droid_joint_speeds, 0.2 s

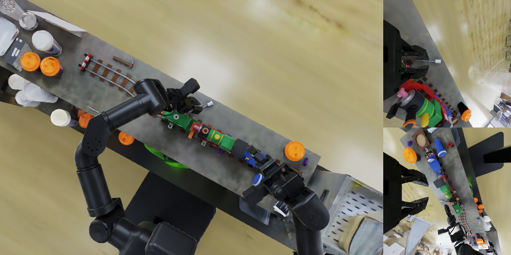R joints -126 -46 102 -87 -25 -29 74, 495 -96 317, 19 41 -89, 30 84 45, 39. L joints 65 136 59 -79 117 47 -8, 580 178 65, 31 -47 -83, -49 -82 29, 18. Camera 389 102 1438, 6 4 -100, 52 -85 0

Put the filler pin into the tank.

[0.25, 0.02, -0.20, 0.29, 0.06, -0.32, 0.01, 0.60, 0.33, -0.19, 0.00, 0.16, -0.20, -0.36, -0.67, 0.85]
